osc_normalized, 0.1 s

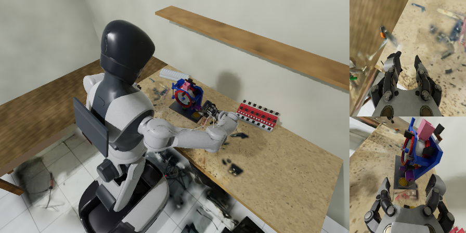R 516 -161 217, 11 96 -26, 92 1 40, 100. L 381 448 139, 57 47 -68, 49 -85 -18, 32. Camera -269 -590 1164, 47 43 -77, 67 -74 0

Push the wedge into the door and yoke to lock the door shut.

[0.000, 0.000, 0.000, 0.000, 0.000, 0.000, -0.65, -0.001, 0.094, -0.019, -0.027, 0.010, 0.027, 0.46]
